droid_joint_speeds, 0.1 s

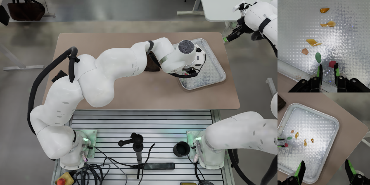R joints 20 -20 -33 -131 13 127 -60, 514 -486 233, 32 29 -90, 67 -74 0, 87. L joints -53 39 -8 -84 15 141 -19, 412 -281 42, 24 -24 -94, -73 -68 -1, 28. Camera -164 10 971, 42 1 -91, 0 -100 -1

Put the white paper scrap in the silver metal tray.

[0.00, 0.00, 0.00, 0.00, 0.00, 0.00, 0.00, 0.00, 0.25, -0.36, -0.10, -0.47, -0.10, 0.05, 0.37, 0.59]
